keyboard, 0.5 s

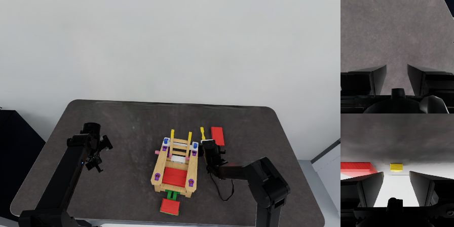R 207 860 516, -1 54 84, -100 0 -1, 43. L -350 729 367, -39 90 22, -58 -42 70, 35. Camera 886, 1 75 66, 100 -2 0

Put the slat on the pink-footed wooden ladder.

R> a1 f12 w17 q1
